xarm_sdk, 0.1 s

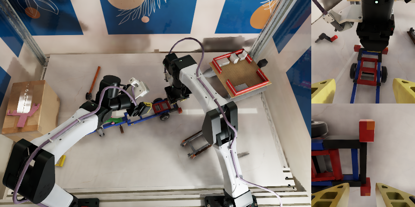R 424 -117 78, -2 -1 -100, 33 -94 0, 28. L 383 19 176, 42 -76 -50, -88 -47 -3, 61. Camera -37 -10 905, 48 -1 -88, -2 -100 0
right.set_servo_cartesian([424.4, -116.9, 77.9, 180.0, 1.4, 19.5])
right.set_gripper_position(255)
left.set_servo_cartesian([382.7, 19.0, 176.4, -176.7, -59.6, -65.0])
left.set_gripper_position(561)

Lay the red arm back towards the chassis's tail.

right.set_servo_cartesian([425.3, -117.5, 79.6, 180.0, 1.1, 19.4])
right.set_gripper_position(251)
left.set_servo_cartesian([359.8, 49.6, 199.6, -183.0, -56.6, -48.7])
left.set_gripper_position(560)
